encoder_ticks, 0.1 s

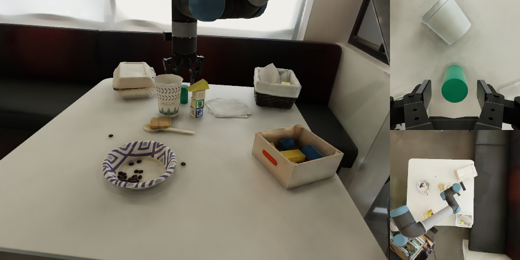R joints -211 -53 86 -123 -90 5, 660 -236 68, 0 0 -100, -59 -81 0, 50. Camera 226 386 355, 45 -72 -52, -84 -54 3
-349,1447,3023,649,1024,2107,50

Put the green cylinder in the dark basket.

-351,1449,3027,643,1024,2107,50
